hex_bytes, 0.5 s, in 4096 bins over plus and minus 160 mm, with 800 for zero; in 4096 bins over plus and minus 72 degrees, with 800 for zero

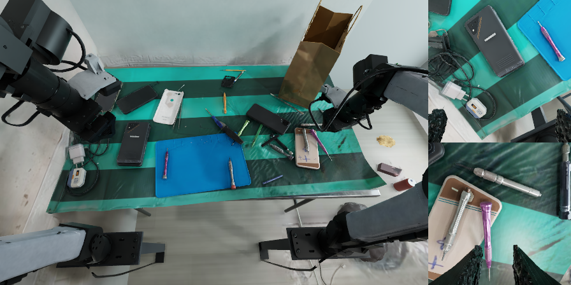R 379 525 346, 2 98 18, 94 -8 34, 29. L -263 368 250, 1 98 22, 82 12 -56, 93. Camera 609, 1 88 48, 100 -1 0

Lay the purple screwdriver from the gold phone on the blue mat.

8007FB8047FD8027FCB487744C36C583D8CF4FA008
